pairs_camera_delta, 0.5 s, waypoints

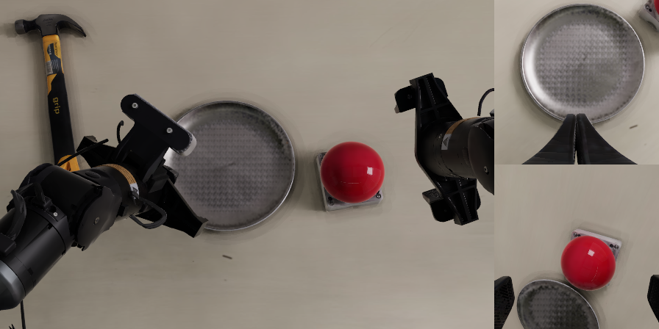R 205 -17 733, -8 -1 100, 31 95 4, 100. L -96 16 748, 28 -9 96, 80 57 -18, 0. Camera 877, 0 -32 -95

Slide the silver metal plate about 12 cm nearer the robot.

R: position x=-24 y=+0 z=+44 rotation rx=-12.4 ry=+4.6 rz=+8.6 | L: position x=+42 y=+8 z=+43 rotation rx=-5.9 ry=-1.3 rz=+7.2
